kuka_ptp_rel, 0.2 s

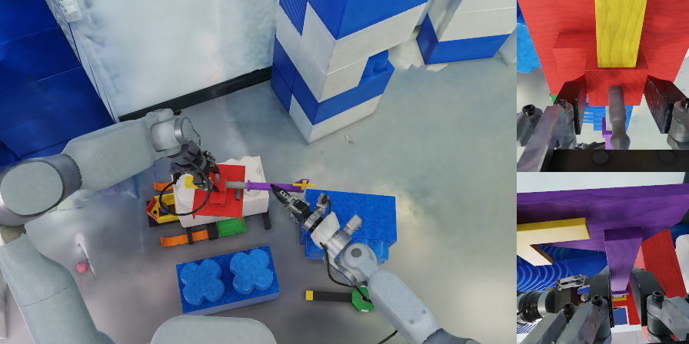R joints -47 33 -20 99 136 -12 -22, 507 -89 406, 65 76 -2, -2 0 -100, 16. L joints 121 67 -63 -87 104 -15 -43, 512 64 415, -1 -34 -94, 100 -2 0, 44. Camera 52 -42 1570, 40 0 -92, 4 -100 2

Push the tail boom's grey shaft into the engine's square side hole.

R: PTP_REL {A1 -0.05, A2 2.68, A3 0.43, A4 0.58, A5 -1.26, A6 1.30, A7 2.39}
R: GRIP(12.9)
L: GRIP(30.1)
